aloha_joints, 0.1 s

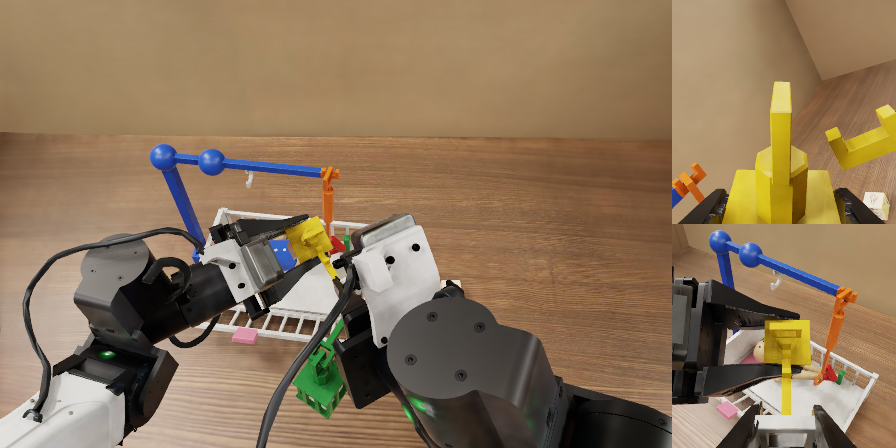R joints 64 59 59 -25 30 12, 222 4 333, 80 48 -36, 52 -85 1, 22. L joints -13 69 28 42 46 27, 310 58 273, 52 -85 3, -75 -47 -47, 39. Camera 7 -5 703, 60 6 -80, 5 -100 -4
[-0.222, 1.212, 0.494, 0.741, 0.802, 0.472, 0.43, 1.111, 1.023, 1.032, -0.434, 0.521, 0.208, 0.24]

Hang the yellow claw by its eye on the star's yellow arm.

[-0.223, 1.209, 0.469, 0.743, 0.802, 0.466, 0.31, 1.111, 1.023, 1.032, -0.434, 0.521, 0.208, 0.11]
